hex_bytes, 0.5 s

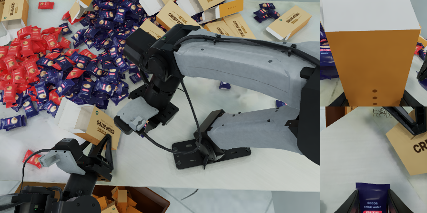R -41 523 197, -36 87 -35, -78 -8 63, 29. L -143 531 166, 22 16 96, 89 -44 -13, 39. Camera 610, 0 90 43, 100 0 0

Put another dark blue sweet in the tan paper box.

8B898770D55F9E0B40BFE8008008008008008009F4
